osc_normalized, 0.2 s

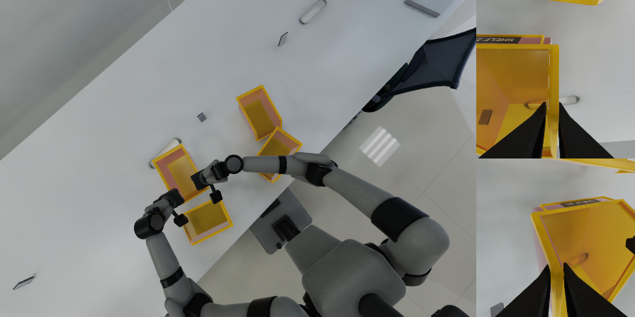R 473 208 168, 17 40 -90, 8 91 42, 14. L 485 340 170, 27 -2 -96, 8 100 1, 13. Camera 378 74 965, 9 -7 -99, -58 -81 0

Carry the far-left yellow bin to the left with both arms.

[-0.081, 0.066, -0.195, -0.001, 0.012, 0.004, 1.00, -0.071, 0.067, -0.191, -0.001, 0.000, -0.005, 1.00]
